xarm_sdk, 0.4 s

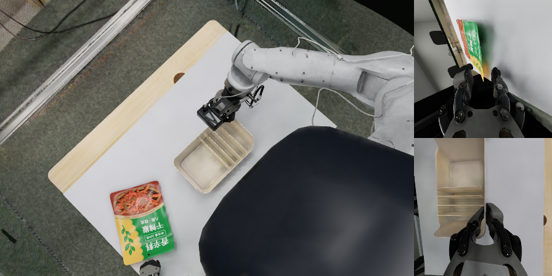R 350 -170 103, -2 64 -77, 100 -4 -5, 3. L 188 268 42, 74 -44 -50, -43 25 -86, 38. Camera 195 20 1104, 13 -14 -98, -73 -69 0
right.set_servo_cartesian([350.0, -169.5, 103.4, -175.9, -39.6, 85.2])
right.set_gripper_position(21)
left.set_servo_cartesian([187.6, 267.5, 42.0, -120.2, 0.0, -120.5])
left.set_gripper_position(266)

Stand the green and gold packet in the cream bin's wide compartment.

right.set_servo_cartesian([358.1, -156.3, 84.5, -176.1, -39.6, 85.8])
right.set_gripper_position(0)
left.set_servo_cartesian([187.4, 267.5, 41.7, -120.1, 0.0, -120.5])
left.set_gripper_position(268)
